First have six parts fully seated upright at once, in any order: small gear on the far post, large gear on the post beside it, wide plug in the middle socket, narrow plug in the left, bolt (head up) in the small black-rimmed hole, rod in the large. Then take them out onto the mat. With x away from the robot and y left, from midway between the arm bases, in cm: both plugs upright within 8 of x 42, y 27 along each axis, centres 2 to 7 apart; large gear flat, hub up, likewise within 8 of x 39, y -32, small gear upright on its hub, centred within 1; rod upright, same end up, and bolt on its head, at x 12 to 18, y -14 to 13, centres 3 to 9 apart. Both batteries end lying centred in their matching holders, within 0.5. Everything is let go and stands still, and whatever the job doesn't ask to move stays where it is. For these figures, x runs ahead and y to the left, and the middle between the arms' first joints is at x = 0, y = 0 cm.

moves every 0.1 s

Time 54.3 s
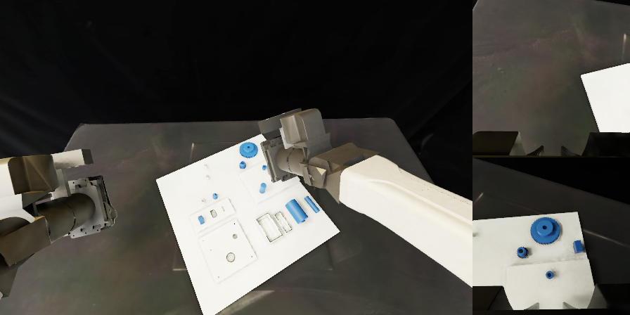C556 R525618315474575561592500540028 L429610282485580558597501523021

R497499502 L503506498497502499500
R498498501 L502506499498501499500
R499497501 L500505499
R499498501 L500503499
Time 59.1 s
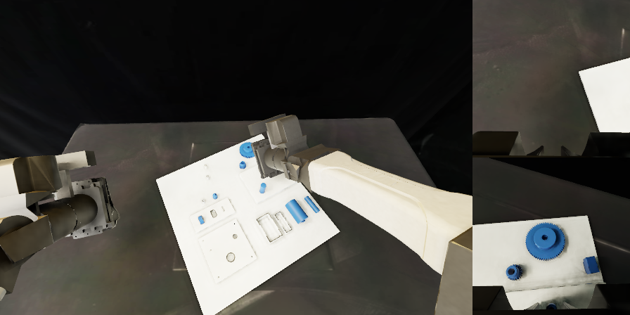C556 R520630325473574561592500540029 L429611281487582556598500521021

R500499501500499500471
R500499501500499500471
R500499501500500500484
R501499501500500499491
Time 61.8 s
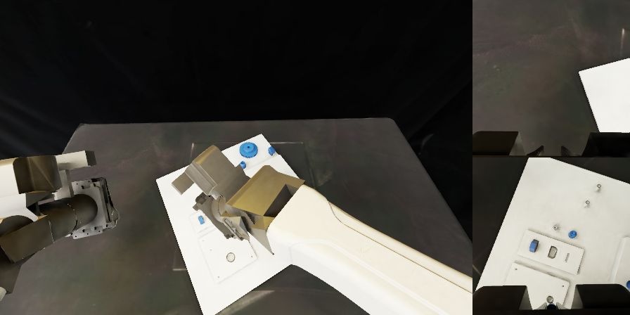C556 R494616278468590529566499575010 L429611281487582556598500521021

R501523492
R502531496
R503525497500501502491
R502517497500501501491
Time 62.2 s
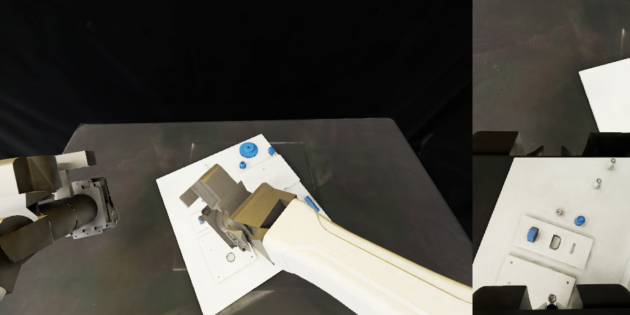C556 R497625275470592527566499575010 L429611281487582556598500521021

R499507500
R499505500
R501506499
R502506498
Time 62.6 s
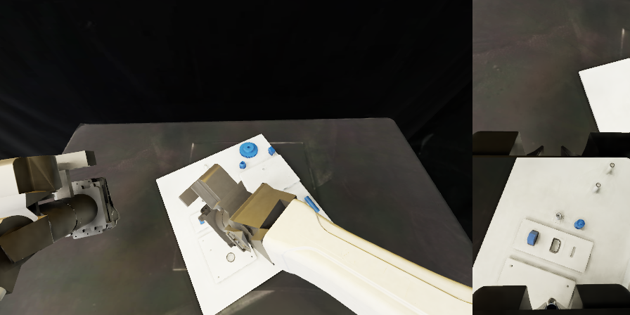C556 R496625276469591528566499575010 L429611281487582556598500521021

R502507497
R502507497
R502505497
R501502499
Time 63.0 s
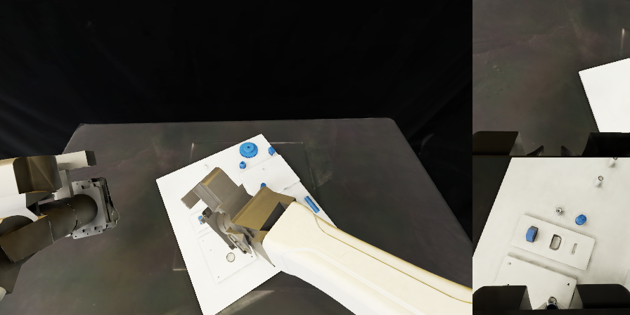C556 R497627275470591527567500574010 L429611281487582556598500521021

hold
R499498501
hold
hold
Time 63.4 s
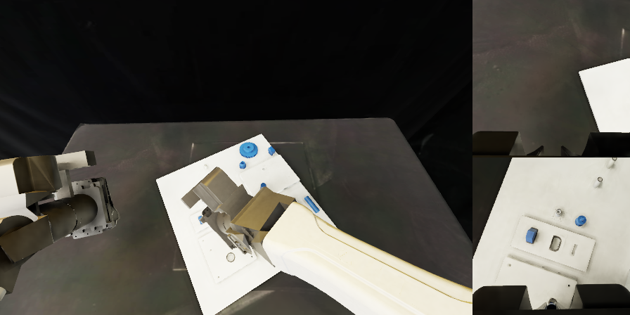C556 R496627276469591528567500574010 L429611281487582556598500521021

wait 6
R501501500
R502503500499500499491
R502505499
R502507499499501498491
R503510499498501498491
R503512499498500497491
R503512498497500498491
R502511498498500498491
R502511498498500498491
R502511499498500497491
R501510500
R500510501498500498491
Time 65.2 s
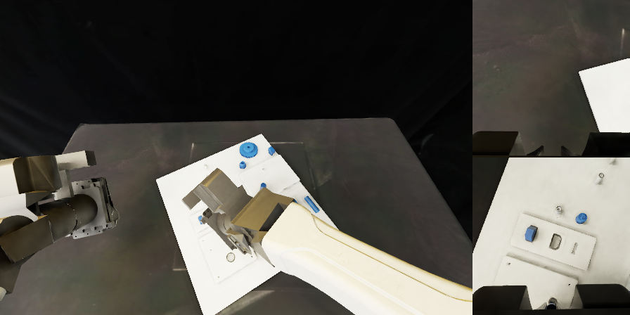C556 R497628275470592527567500574010 L429611281487582556598500521021

R499509502499500499491
R498505503
R498505503
R499505502
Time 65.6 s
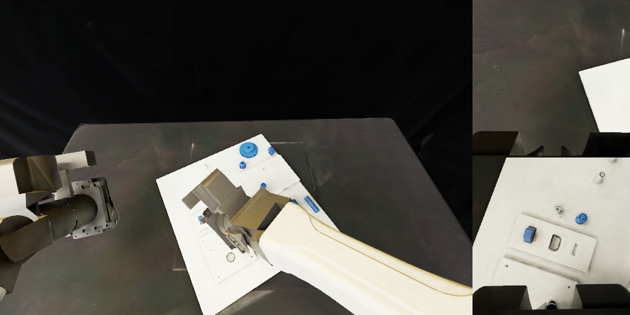C556 R496629276471592527568499574010 L429611281487582556598500521021

R499504501
R499502501
hold
hold
R495498504506500507491
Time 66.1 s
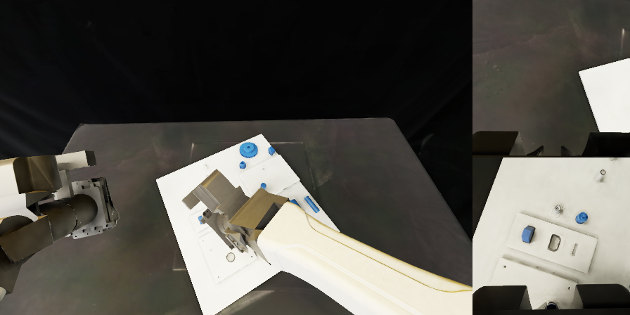C556 R497630276471592527568499574010 L429611281487582556598500521021

R491494507512500513491
R493494506514500515491
R494493505514500515491
R493493505514500515491
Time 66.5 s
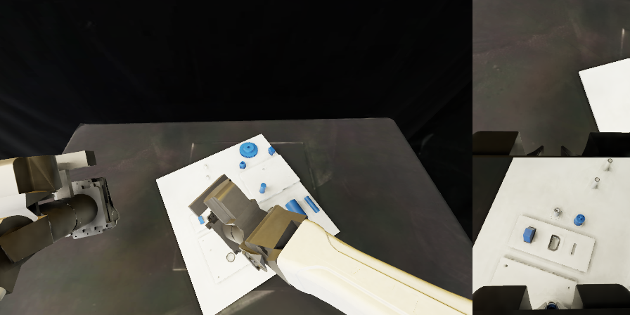C556 R497630275462586536568499574010 L429611281487582556598500521021

R494492505514500516491
R497494503513500515491
R500496499512500513491
R501497498508500508491
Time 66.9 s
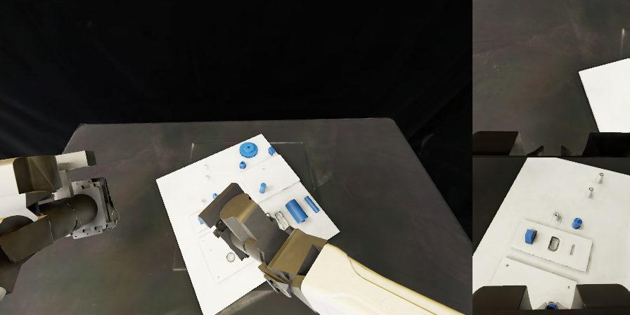C556 R497631275453576544568499573010 L429611281487582556598500521021

R502499497503500504491
R502499497
R503499497
R502499497
R502499497
R502499497
R503499497
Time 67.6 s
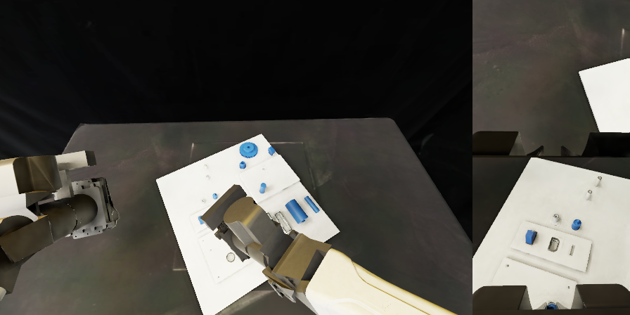C556 R497631275451575545568499573010 L429611281487582556598500521021

R502499497
R502499497
R502499497
R502499497
